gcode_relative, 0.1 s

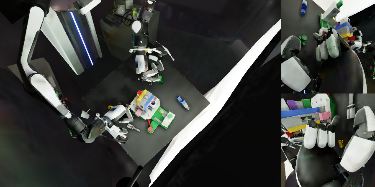R 522 -187 43, 24 8 -97, 34 -94 1, 42, tips 36 107 70, 39 40 77, 22 74 5, 36 74 -9, 47 74 -25. L 456 90 105, 44 22 -87, 47 -88 1, 36, tips 44 -104 76, 42 -40 78, 28 -73 16, 41 -70 3, 56 -67 -11. Camera 691 -271 1244, -19 19 -96, 70 71 0

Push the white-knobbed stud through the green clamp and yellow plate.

T1 G91 G1 X0.0 Y0.0 Z0.0 A0.0 B0.0 C0.0 S39.7
T2 G91 G1 X-0.1 Y-0.6 Z0.9 A0.0 B0.0 C0.0 S42.1
